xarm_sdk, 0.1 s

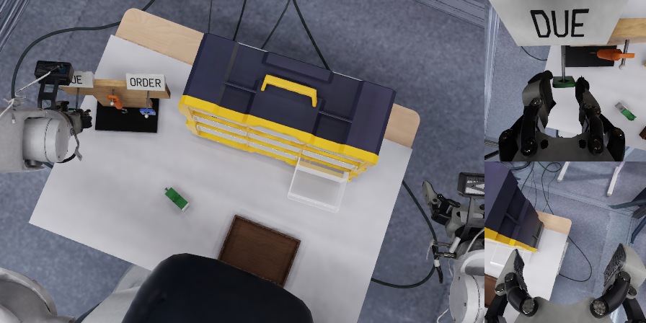R 459 -337 321, 80 23 -56, 28 -96 0, 120. L 347 429 167, 38 13 -91, 31 -95 0, 31. Camera 204 -8 1376, 14 5 -99, 36 -93 0
right.set_servo_cartesian([459.2, -337.3, 321.2, -179.8, -55.9, 16.1])
right.set_gripper_position(850)
left.set_servo_cartesian([346.5, 428.7, 166.6, -179.8, -23.9, 18.0])
left.set_gripper_position(223)

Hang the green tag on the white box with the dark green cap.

left.set_servo_cartesian([339.9, 426.6, 166.7, -179.7, -23.9, 18.0])
left.set_gripper_position(0)
